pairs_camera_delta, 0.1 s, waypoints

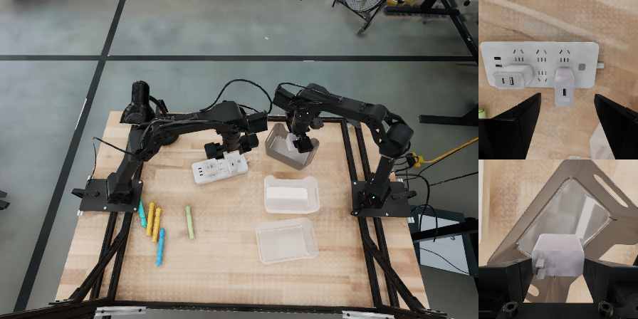R 211 -74 931, 4 45 89, -20 -87 44, 50. L -26 -16 880, -2 41 91, 96 -25 13, 55. Camera 923, 1 -43 -90

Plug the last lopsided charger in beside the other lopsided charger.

R: position x=+0 y=-4 z=-9 rotation rx=+0.1 ry=-0.1 rz=+0.8 grip=-42 | L: position x=+0 y=+0 z=+0 rotation rx=+0.0 ry=+0.2 rz=+0.2 grip=+1
